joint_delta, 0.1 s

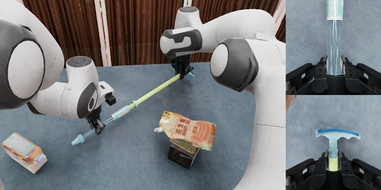R joints -9 51 18 -79 -19 127 20, 733 -196 57, 1 -2 -100, -78 -63 1, 17. L joints -16 10 5 -148 -2 158 -5, 437 163 54, 0 0 -100, -77 -64 0, 25. Camera -96 -9 814, 68 -1 -73, -2 -100 0

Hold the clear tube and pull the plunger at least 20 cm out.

R494574499605509467456483 L502525497503493523504475
